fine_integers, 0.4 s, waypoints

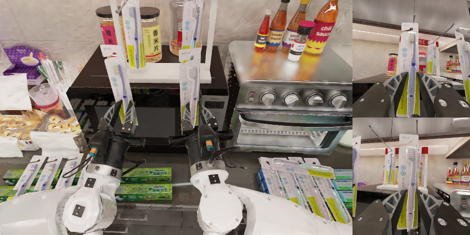R 511 -61 347, 95 19 25, 18 -98 4, 20. L 506 117 347, 91 -10 40, -13 -99 4, 21. Camera 82 -42 696, 74 5 -68, 6 -100 0
51091,-6079,34716,-18435,-2142,-23818,2039,50595,11712,34725,16558,-587,25125,2053

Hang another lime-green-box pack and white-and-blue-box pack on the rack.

52915,-6492,43629,-18453,-1260,-23870,0,52530,11103,43021,16558,-1080,25319,0
